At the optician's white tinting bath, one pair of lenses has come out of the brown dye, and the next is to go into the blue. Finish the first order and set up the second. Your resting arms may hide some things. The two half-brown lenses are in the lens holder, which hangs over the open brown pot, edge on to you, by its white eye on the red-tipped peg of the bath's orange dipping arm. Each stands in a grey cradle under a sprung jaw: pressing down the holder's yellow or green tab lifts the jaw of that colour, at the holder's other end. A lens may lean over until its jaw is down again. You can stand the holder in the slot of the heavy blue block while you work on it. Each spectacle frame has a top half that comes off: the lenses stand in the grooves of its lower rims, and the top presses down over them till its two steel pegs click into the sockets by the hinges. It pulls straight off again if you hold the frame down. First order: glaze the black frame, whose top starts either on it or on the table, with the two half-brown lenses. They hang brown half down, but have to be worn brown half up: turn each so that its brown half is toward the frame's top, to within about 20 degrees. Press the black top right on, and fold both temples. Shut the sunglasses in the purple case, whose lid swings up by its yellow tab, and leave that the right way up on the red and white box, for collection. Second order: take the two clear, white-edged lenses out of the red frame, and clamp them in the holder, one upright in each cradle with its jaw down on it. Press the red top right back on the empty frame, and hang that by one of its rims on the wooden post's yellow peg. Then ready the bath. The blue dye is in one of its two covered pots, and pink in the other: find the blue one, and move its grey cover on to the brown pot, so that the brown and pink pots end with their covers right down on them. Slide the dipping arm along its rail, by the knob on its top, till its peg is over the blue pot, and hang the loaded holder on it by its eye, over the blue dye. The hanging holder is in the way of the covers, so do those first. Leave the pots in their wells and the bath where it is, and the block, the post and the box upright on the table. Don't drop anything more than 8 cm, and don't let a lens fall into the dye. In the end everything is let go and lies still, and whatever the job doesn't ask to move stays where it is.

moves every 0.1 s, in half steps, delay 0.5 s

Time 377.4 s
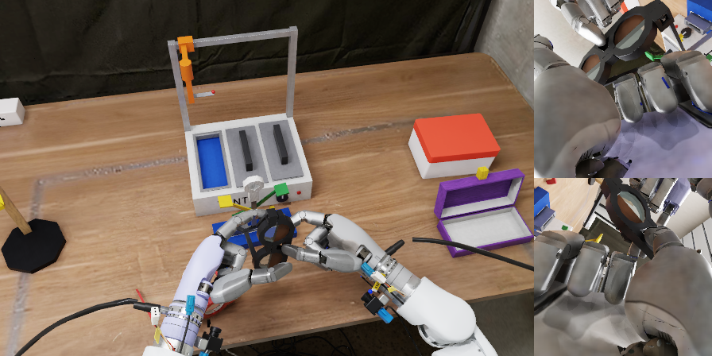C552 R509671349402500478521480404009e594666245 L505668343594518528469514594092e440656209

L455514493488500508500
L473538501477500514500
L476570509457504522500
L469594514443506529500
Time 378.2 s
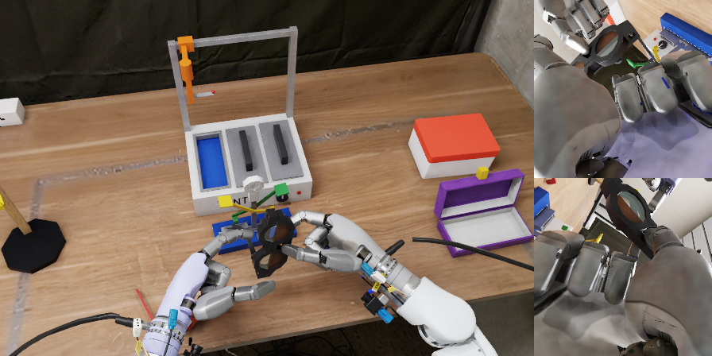C552 R509671349402500478521480404009e594666245 L497679340593530522469530590092e434651207

L546470516
L526440512
L513430507
L511438498
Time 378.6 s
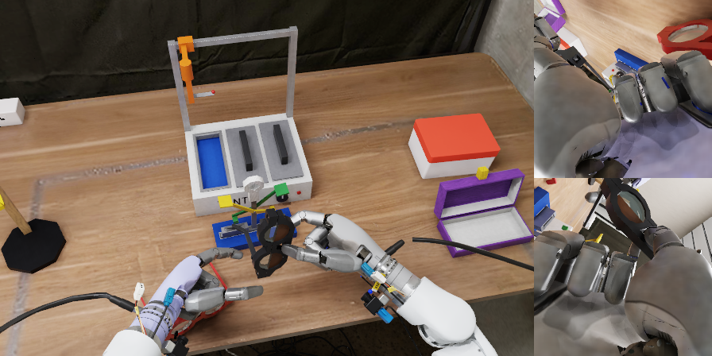C552 R509671349402500478521480404009e594666245 L493690343588546510466547582092e428649214

L513448484
L515452477
L515462466
L516470460
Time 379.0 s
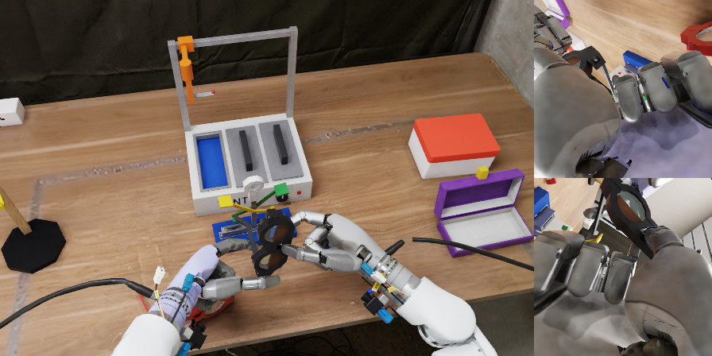C552 R509671349402500478521480404009e594666245 L500685345588547509466548581092e428651219

L505488485
L496500511
L468498508
L449490491
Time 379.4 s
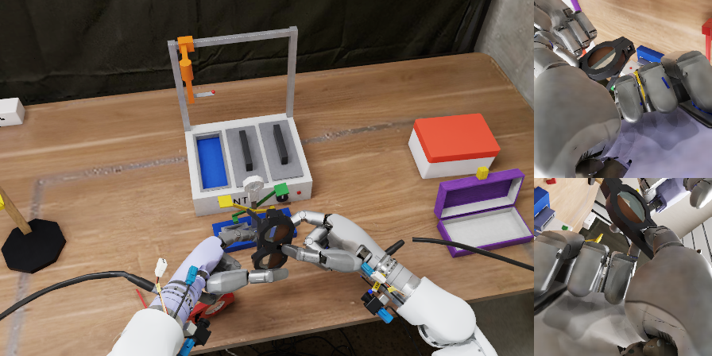C552 R509671349402500478521480404009e594666245 L503674341588547509467547582092e428650218

L457496491
L478502497
L496502497
hold
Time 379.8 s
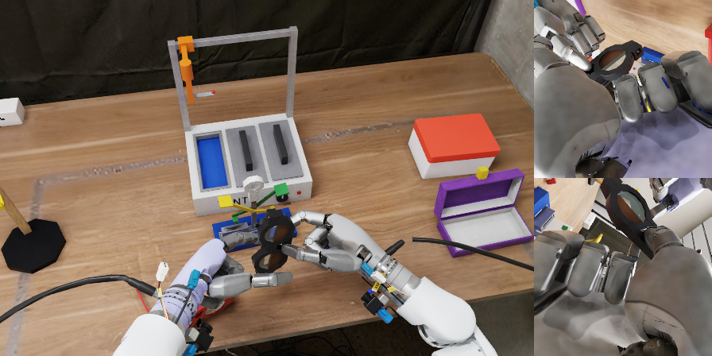C552 R509671349402500478521480404009e594666245 L502672340588546509467547582092e427649216

hold
hold
hold
hold
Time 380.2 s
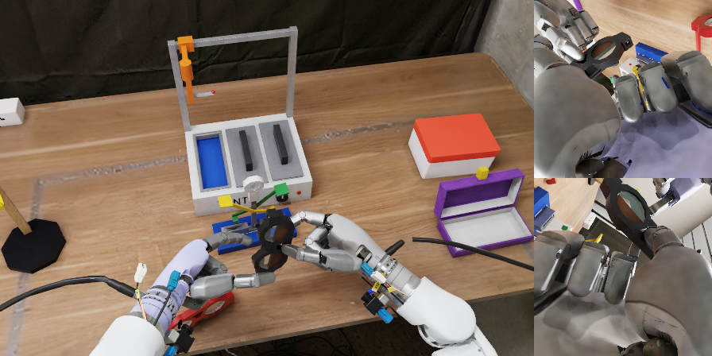C552 R509671349402500478521480404009e595666245 L497671339588547509467547582092e425647213

hold
R521504506504502493495 L482498500504504503500
R544508513509504488495 L464498499505508505500
R594518528518510473495 L420502500506514511500
R630528535525516460495 L390502498507522516500
R654528544530518455495 L363500500512524521500
R658526545530518455495 L357500501514524523500
R660528547530520455495 L363504502515522528500
R658528545530520455495e568468506 L372504504516520530500
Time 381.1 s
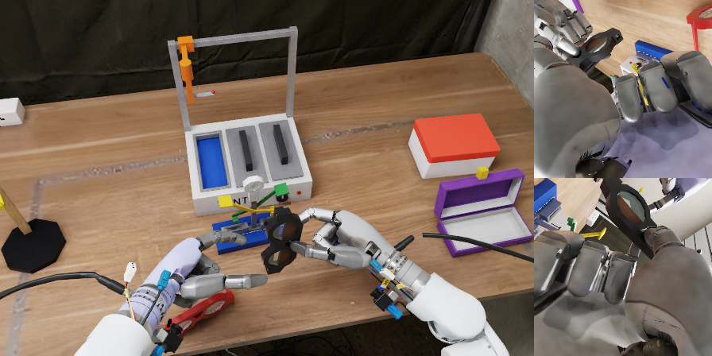C552 R514671351402507480518483403009e598665245 L493671338587548505470544585092e423643212

R650528543530518453495e560468506 L395504503520520533500
R643530540530518453495 L409502506523518537500
R635528538532520454495 L423506505526516542500
R629528537533520452495 L429506506528516545500
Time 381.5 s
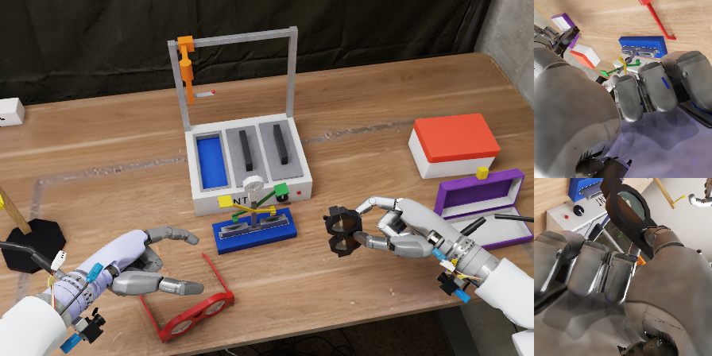C552 R547677361409542499503503400009e612661246 L466670337578562493484531594092e415633212

R619524537535520450495 L450506504522512533500
R611522535537520450495 L465504503514506521500
R599522533537520450495 L484502501506502509500
R594522532537522448495 L494502501
